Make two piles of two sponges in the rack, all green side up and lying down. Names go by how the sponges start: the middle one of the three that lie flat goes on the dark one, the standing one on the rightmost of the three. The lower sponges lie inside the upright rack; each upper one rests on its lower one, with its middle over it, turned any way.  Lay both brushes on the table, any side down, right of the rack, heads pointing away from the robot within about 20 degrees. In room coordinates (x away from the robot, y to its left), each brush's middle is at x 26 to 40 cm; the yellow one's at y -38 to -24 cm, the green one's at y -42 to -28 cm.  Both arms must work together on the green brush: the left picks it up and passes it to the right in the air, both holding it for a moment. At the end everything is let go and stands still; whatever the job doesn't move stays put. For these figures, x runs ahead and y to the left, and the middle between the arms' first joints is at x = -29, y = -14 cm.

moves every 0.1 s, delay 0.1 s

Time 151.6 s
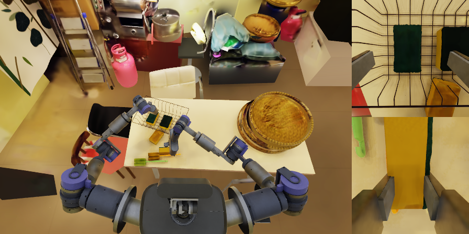C559 R488838382484599498493501600027e578783350 L453818446515594530594496466089e387777363

R501464502501497502490 L519486475497497490500
R507461510505489506490e510499507 L525482468496497487500
R512460518510480510490e524504508 L530479463496496484500
R516470522512475512490 L532477459496496483500
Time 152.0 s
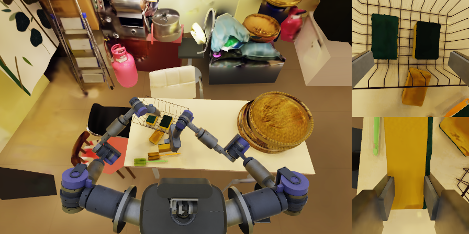C559 R490821385475597502475491597027e584782353 L463810434531591526593476473089e387782358

R519481524513473513490 L533477457495496482500
R519484523513473514490 L534476457495496482500
R521485525513473513490 L534476457495496482500e518525472
R521484525513473513490e539507500 L533476458496496483500e521525470
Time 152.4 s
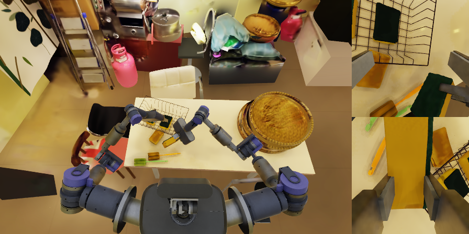C559 R498813395454589506441465573027e601784356 L478799414554581522584449482089e391791349

R520484524512473513490e533505498 L531478461496496484500
R518485521512474513490 L525482468496497486500
R517484521511476512490 L520485473497497489500
R515487517509480510490 L514489481498498492500
